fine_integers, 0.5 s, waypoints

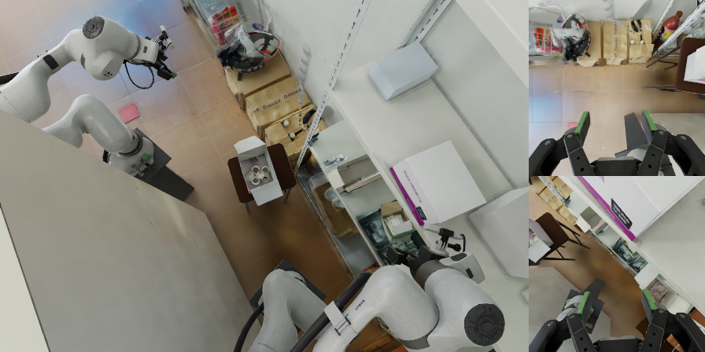R 315 -587 1295, 31 12 -94, 43 -90 2, 79. L 333 448 1124, 39 -8 -92, -34 -94 -6, 79. Camera 73 -277 2141, 17 15 -97, 66 -75 -1
31494,-58654,129508,-29699,-6720,-5119,7935,33271,44849,112365,30139,-5404,6351,7949

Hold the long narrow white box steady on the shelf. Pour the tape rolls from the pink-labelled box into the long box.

29990,-53577,128191,-28597,-11191,-3216,7371,32605,37709,109245,29110,-9789,5617,7231
